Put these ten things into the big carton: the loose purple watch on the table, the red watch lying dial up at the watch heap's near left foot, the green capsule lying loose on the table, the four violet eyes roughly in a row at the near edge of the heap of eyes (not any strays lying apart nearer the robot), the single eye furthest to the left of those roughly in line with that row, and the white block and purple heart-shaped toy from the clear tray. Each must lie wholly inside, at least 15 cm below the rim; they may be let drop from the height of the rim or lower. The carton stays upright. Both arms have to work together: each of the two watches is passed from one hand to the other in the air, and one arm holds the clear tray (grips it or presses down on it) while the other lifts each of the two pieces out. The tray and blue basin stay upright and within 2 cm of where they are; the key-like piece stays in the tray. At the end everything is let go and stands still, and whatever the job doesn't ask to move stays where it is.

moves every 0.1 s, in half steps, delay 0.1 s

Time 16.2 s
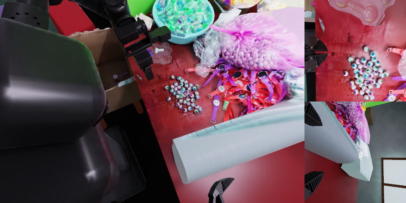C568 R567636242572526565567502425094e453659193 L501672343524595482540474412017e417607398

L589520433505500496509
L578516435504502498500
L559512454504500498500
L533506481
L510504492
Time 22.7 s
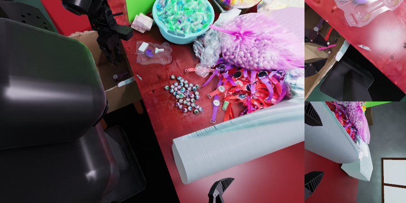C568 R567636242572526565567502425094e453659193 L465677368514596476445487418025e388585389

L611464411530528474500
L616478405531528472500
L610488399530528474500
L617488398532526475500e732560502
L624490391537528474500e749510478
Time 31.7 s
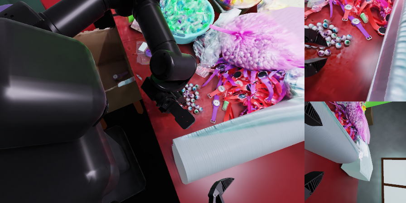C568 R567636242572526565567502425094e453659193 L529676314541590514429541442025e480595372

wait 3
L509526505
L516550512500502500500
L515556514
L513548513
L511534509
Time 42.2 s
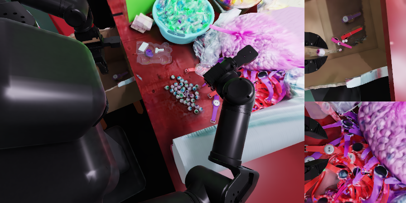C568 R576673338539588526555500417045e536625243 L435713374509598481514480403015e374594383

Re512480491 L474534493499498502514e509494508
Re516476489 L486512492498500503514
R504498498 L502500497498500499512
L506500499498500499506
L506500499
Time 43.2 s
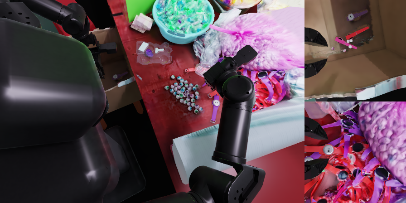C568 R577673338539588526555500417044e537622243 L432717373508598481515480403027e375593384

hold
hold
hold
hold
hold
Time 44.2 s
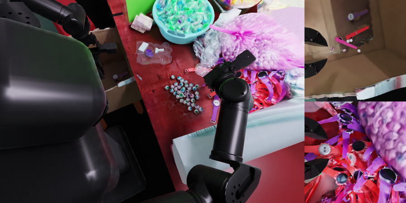C568 R579681340540588526554501416044e536623244 L432717373508598481515480403027e375593384

R504530500
R502516501497500501460e504490505
R500508500497500501460e505488503
R503500499498500499464
R504502498500500500467
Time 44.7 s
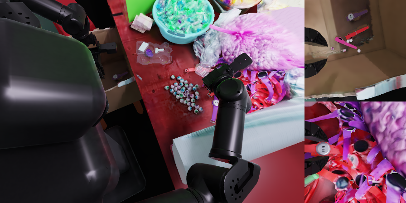C568 R580686340539588526554501416033e536623246 L432717373508598481515480403027e375593384

R502502497500500500467
R502502497500500500467
hold
hold
hold
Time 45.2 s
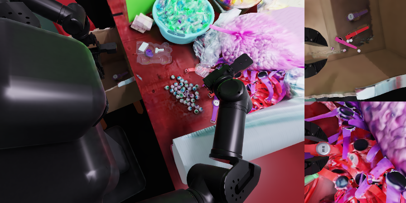C568 R580686340539588526554501416033e536623245 L432717373508598481515480403027e375593384

R492484497 L516474501
R485468493 L532450498498500499500
R479456492 L560412502498500496500
R477456491 L572386502496500495500
R461436487509498501490 L586372509497502493500
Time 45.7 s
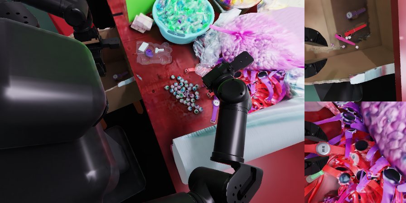C568 R577679338539589525554500416033e537623240 L441701371508597477516476404027e376593385

R446418485516498501490 L585370510497502493500e531484522
R427416497528494503490e508512430 L596376508497502493500e552486534
R409422510538492507490e502518428 L595384502496500495500
R405446521551490508490 L612400494492494486500
R402466536561488512490 L625414493489486477500
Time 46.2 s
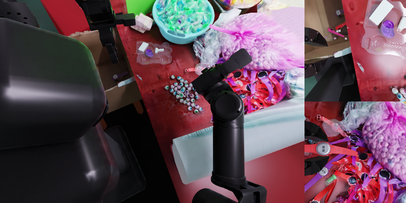C568 R559659339534578552557526422033e536629226 L465671370514594471515468406027e386591391

R402484536561488512490 L634434484486480470507
R399484541563488513490 L641448481486478465507
R414492532551490513490 L641458474485478467509
R434496523539492510490 L639462469485480467506
R467496512518496504490e467532489 L639466466483480466507
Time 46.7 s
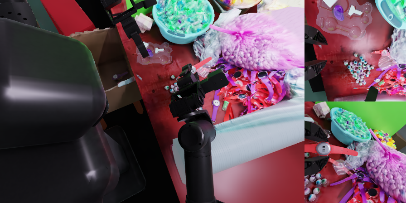C568 R538655348522546586559564451033e526643213 L501657365547581465521451415036e396594395

R487502502e482516498 L636468467482480468505
R498506499 L633470467483480471507
R500504500 L632470466486480470505
L602478472489486477505
L572488474489490484500e540540504
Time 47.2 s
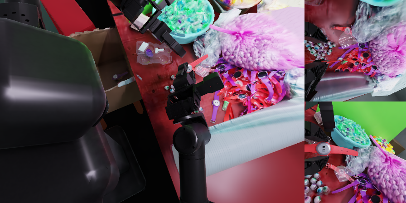C568 R536655349521545587559565452033e523646212 L535648358573559466519434427044e407598398

L536496492495494492500e519530500
L507504497
hold
hold
hold
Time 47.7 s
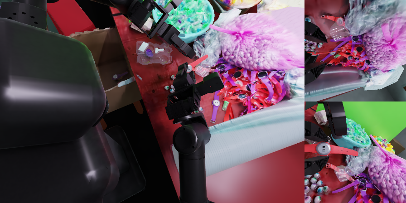C568 R536655349521545587559565452033e523647212 L540647357576555467518432429045e412603398

L518516494500500500496
L536528484
L545536476499500502491
L544538478499500502493
L526524488500500500460
L508510495499500502462
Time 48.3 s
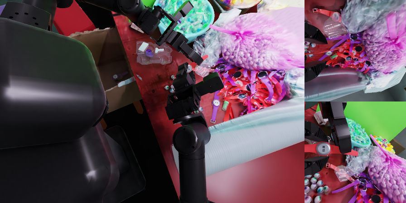C568 R536655349521545587559565452033e523647212 L549654353576556466518432429029e420608398

L502502501500500500472
L500500500500500500490
hold
hold
hold
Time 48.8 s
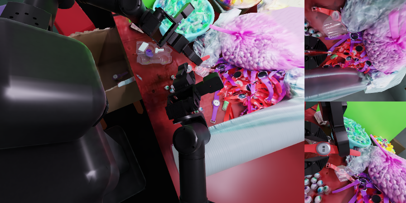C568 R536655349521545587559565452033e523646211 L549654353576555466518432429003e421608398

hold
R500500500500500500521
R500500500500500500521
R495488478500500500519
R490478456500500500508
R499476441495496497500
R510478435487492494500
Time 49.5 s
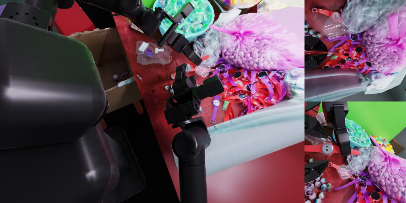C568 R535653341519547586559565451053e525643209 L549654353576556467519432429002e420607398

R535486451470480488500 L472502504504510500498
R549496469457470483500 L444504510513522501498
R575502478452470479500e575412558 L401506523524536503498
R575510481451470481500e562412574 L372504524528546503498
R575508485452470482500 L358502532533550504498
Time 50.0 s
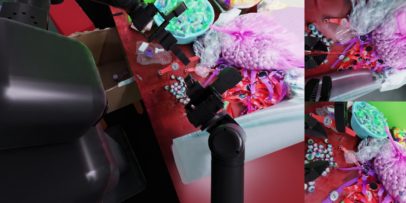C568 R543656332508572569576541449053e536628211 L534656355567561459504441419002e412603398

R574510483451470481500 L357502529535552505498
R573512481451470481500 L356502531535552505498
R572512483451470481500 L354502530533552504498
R570516482449470483500 L354506527535552505498
R564516483449470483500 L352510526535554505498
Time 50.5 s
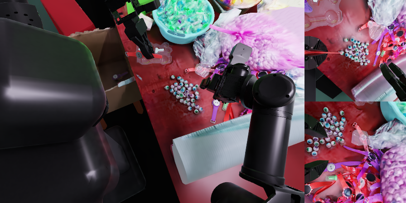C568 R562662327507596529594504466053e543603238 L492658364540579454460469413002e390589391

R552532485459476486494e473404596 L353518524535554505498e409426439
R558548479461478483494e469432580 L353528524535554505498e415412428
R542562481474488489489e477474552 L350544522526544507498
R522562490488494493492e488504523 L353552522516530505498
R514536490497500498494 L356562524513524506498
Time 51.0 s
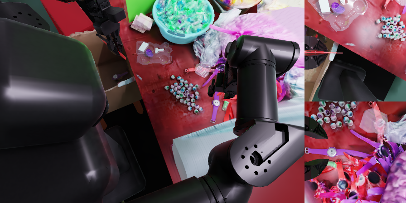C568 R570675325512599507597490479043e539591256 L456666372521591464427490432002e370573376

R500510496 L359568526514522504498
R503496499 L364572526512522503498
R502496501e499476502 L364574526512522503498e499466478
R502496501e498472503 L363574528514524504498e507472493
R510492495 L358574527515524507498
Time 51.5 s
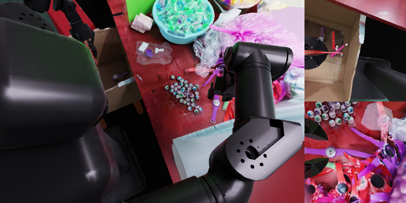C568 R571677324512599507597490479041e539590256 L423684379513596474413498451002e365565366

R497496501 L371586521514520504498
R496500502 L385598515512520503498
L412616497503512502498
Re498476503 L434628489e536564572
Re497476505 L458608488e537558565
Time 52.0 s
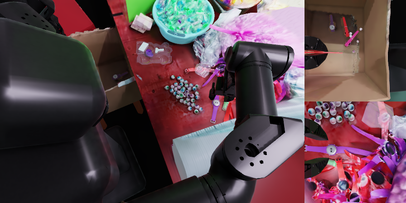C568 R570676324510599508597492479041e539588256 L399710383510598481407502463002e367571371

R507498497 L462580488
L480540495501500503528
R497502501 L492514497501500503528
L502502501500500500524
L504502500500500500510
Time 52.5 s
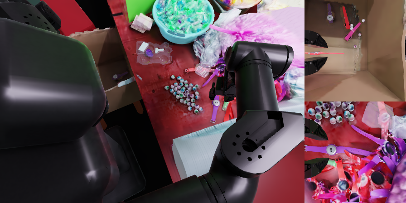C568 R571676324511599507597490479041e538586257 L394720381507598480407500463027e372579379

L504502500
hold
hold
hold
hold
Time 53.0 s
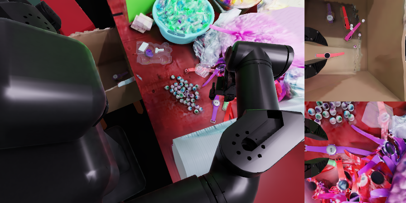C568 R571676324511599507597490479041e538587257 L394720381508598481407500463029e372579379

hold
R503526502498498499500
R508552503
R507564497
R509558494
R507540497
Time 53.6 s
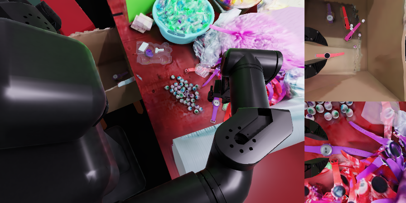C568 R572686325512599507598490480041e537590259 L394720381508598481407500463029e372579379

R504528498
R506514499500500500460
R504508498498500499460
R504502498498502499468
R502502497498502499468
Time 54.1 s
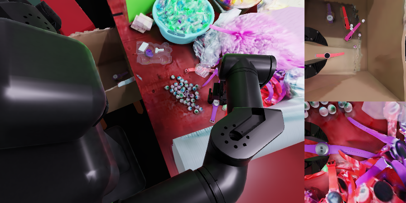C568 R572689325512599506598490480032e537593260 L394720381508598481407500463029e372579379

R502502497500500500468
R502502497
R502502497
R502502497
R502502497
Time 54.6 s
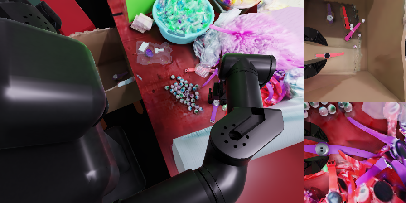C568 R572689325511599506598490481032e537592259 L394720381508598481407500463029e371578379

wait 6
R501482491 L521482497498494499500
R500462486 L543466496497488501500
R499442490 L577440494496478502500
R500436493 L602422488495474504500
R501422494 L619410487493472503500
R502408497 L622408486493472503500
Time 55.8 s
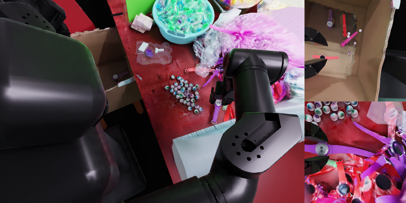C568 R571678321511599505598490480032e539586255 L413705378507597477417493445029e369573375

R502398504 L621408488496472502500e503478492
R500398504 L622408486496472502500e508488503
R471418520517510506490 L615408485495472504500
R442438537531518515490 L622408486494474501500
R419468547541526525490e530506417 L626410486494474501500
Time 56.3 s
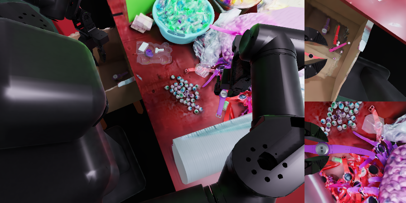C568 R566657324508599515596497473032e541579247 L442682374509596473436485424029e371574377

R400484558548528529490e532526402 L628414487496472502500
R398496550546528528490 L632420485490466494500
R389498554549528531490 L634424484485460486500
R381494556549528531490 L632434488478452482506
R380494553549526531490 L633440483474448477506
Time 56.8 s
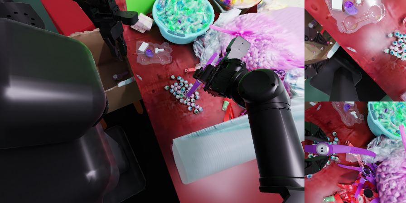C568 R542654339495582557581536454032e546590226 L474664367524590464464474410030e383586389

R398494543540520527490e493598454 L630446484473446476508e532508517
R419496532530516521490e488588474 L629452479470446477505
R460494520517508511490 L624458475469444478507
R481496505507500504490 L622460474469444481505
R502492504 L618464472469448481507
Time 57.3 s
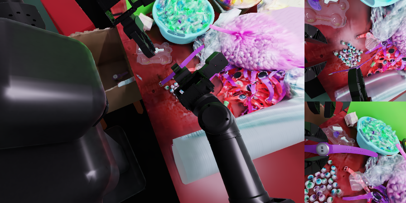C568 R527654346492567574569557456032e545607217 L508649361561571465503453412040e391591393

R501494503 L616464468470450479505
R499494502 L590474473476460485505
R499494502 L565484475480472490500
R499496502 L532494489489484495500
L506504494
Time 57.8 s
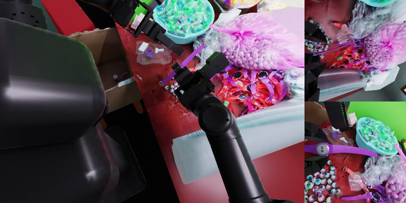C568 R527653346492567574569557456032e545607217 L528642356579556474521437425045e398596396

L499506502
L498506503
L498504503
L498504503
L498504503
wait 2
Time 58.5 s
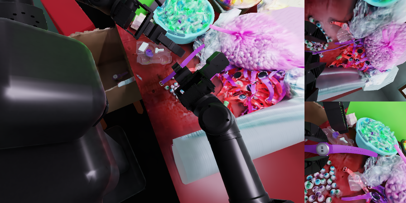C568 R527653346492566574569557456032e545607217 L529643356579556475522436426045e400597396

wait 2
L520516494503500499495
L543530487503502499495
L553540479498502499491
L552540485498500499493
L530526490499500502460
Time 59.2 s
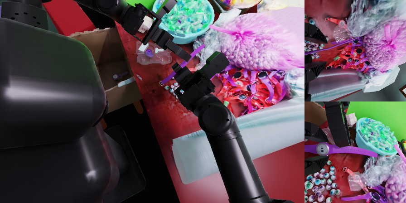C568 R527653346492566574569557456032e545607217 L538649353579555475521437426038e407602398

L511510497499500502462
L502500501500500500472
L501498498500502500491
hold
hold
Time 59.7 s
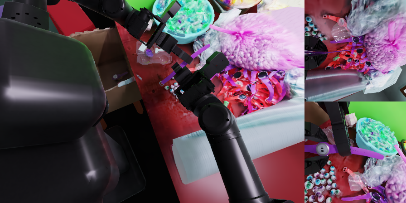C568 R527653346492566574569557456032e545607217 L539650352579556474521436426003e411604398

hold
hold
R500500500500500500523
R500500500500500500523
R502480478500500500520
R503464457497500501509 L500498496
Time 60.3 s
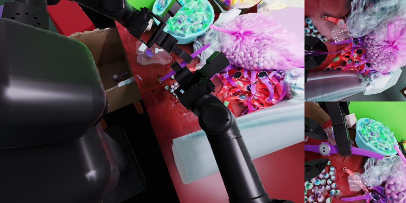C568 R527652345492566574569558456051e546606216 L539651353579556475522437426003e411604398

R503470476501486487493 L500498496
R496486507505472473491 L500498496
R496500510503482480493 L473502502506512501498
R501502503500496496500 L445506508512524503498
R493526538503480480485 L409508529526536504498
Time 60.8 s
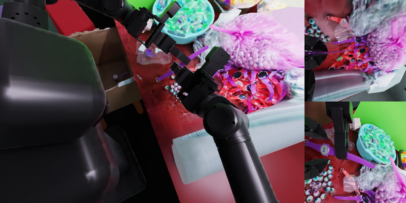C568 R527647343491566575580549466045e546602218 L533652353575558469515440422003e406601397

R488548577507460462485 L385510534532548506498
R479562595507452455474e495516607 L370510542534552507498
R487564593505454454481e488516603 L370510542534552507498
R481564592507454455477 L370510539535554508498
R479562591507454455485 L368510531534556509498
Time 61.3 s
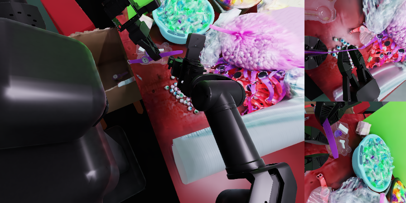C568 R522660365486564576599513507014e543605238 L500656361553573457475465410003e389589392

R471572593503472472486 L369514529532554508498
R464582596500488488494 L369518529532554508498e430436450
R465580572e450556577 L368528527531552507498e434424440
R473564551e455552554 L365538524530550509498
R489534526 L363550523521540508498
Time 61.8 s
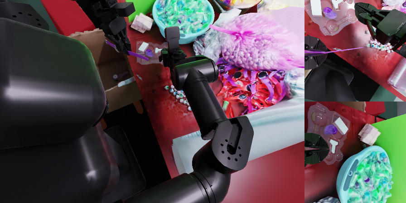C568 R514676386484565575598499521000e535610258 L467661369527589462435488425003e374576380

R495512509 L363556523516530505498
R504502500 L361564527513522506498
L364568526513522506498
L368570527512522503498e496464472
L368570527512522503498e502472485
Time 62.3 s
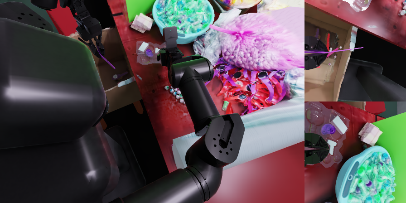C568 R513677387484565575598500521000e533613261 L438675376517594470419496442003e365566367

L362572530513522506498
L365572527513522506498
L377584520511520505498
L391598512510520504498
L417614498503510502498e526546556
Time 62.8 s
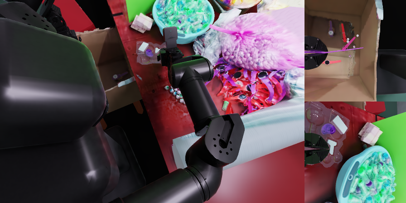C568 R513677387484565575598500521000e533613261 L407695383510597480408501460003e366565367

Re498512496 L435624490e537562570
Re498512496 L451604484
L462578488
L483540494501500503528
L494512499502500501528
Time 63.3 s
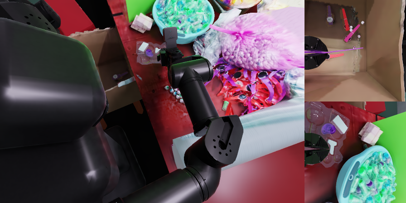C568 R513678387484565575598500521000e532614260 L394720381508598480407500463006e372578379

L500500500500500500524
L499500502500500500510
hold
hold
hold
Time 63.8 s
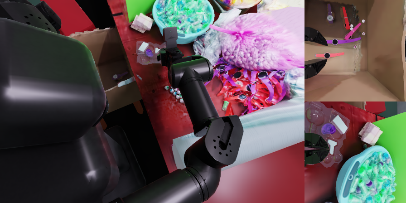C568 R513677387484565575598500521000e532615260 L394720381508598481407500463029e372578380

hold
hold
hold
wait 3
R500520500 L524484496497496501500
R501540498 L546468493497490501500
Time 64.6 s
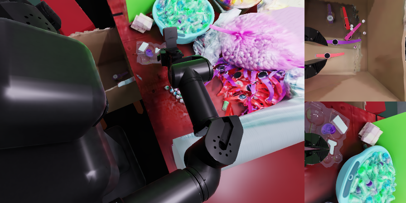C568 R513678387484564575598500521000e532616260 L395719380507598479408499462029e372577379

R501548498 L587442493497482501500
R500540500 L608424489495476504500
R499524502 L628414487494476501500
R497514501 L629412486494476501500e501474491
R499504502e497504501 L629412486494476501500e506482499
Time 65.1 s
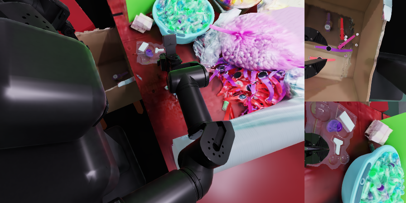C568 R513686387484565575598500521000e529622260 L421701378509597476418493443029e370573376

R499506502e497502501 L624412483493476503500
R501506503 L626412486495476504500
R501508503 L631412487496476502500
R499506502 L638422498496476500500
R499508502 L641432512494476501500
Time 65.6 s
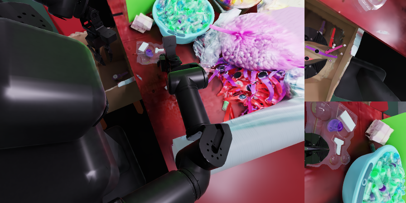C568 R514688387484564575598500521000e528624259 L451681374510595472435485425029e375578381

R499508502 L645450536503484492508
R499510502 L646466553510494480508e576546552
R499508502 L633488566510496480513e572542540
R500508500 L621504570508496484509
R500508500 L594508558507496488509
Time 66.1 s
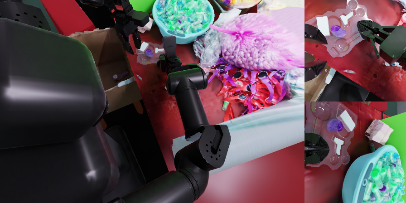C568 R513688387484563576598500521000e528625259 L483675385523595477440495420039e390590393

R500508500 L568506542506498490506
R500508500 L533502523
R500508500 L511500509
R500508500
R500508500
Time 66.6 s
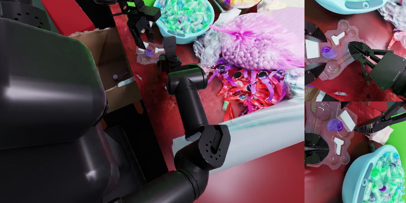C568 R513688387484563576598500521000e528625259 L495676392528594481441501419046e399596396

R500508500
R500508500
R500508500
R500508500
R500508500
R500508500
R500508500
R500508500
R500508500
R499508497 L502526497497494501500
R499508497 L507552493497490501500
R499508497 L505562489498494503500
R499508497 L501556491
R499508497 L502540497
R499508497 L499530497
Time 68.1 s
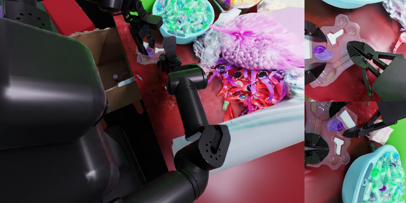C568 R513688387484563576598500521000e528625259 L497687391528594481445500417046e402600397

R499508497 L501516498500500500460
R499508497 L498508499500500500460
R499508497 L498502499500500500461
R499508497 L498502499500500500467
R499508497 L498502499500500500467
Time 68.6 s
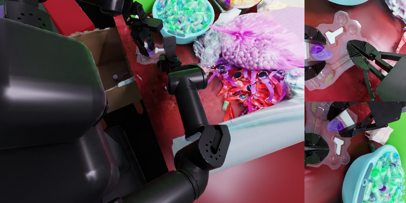C568 R513688387484563576598500521000e528625259 L497689391529594481444500417034e402601397

R499508497 L498502499500500500467
R499508497
R499508497
R499508497
R499508497
R499508497
R499508497
R499508497
R499508497
R499508497
R499508497 L494476501
R499508497 L491452504
R499508497 L482428503500500500490
R499508497 L471418494499502502490
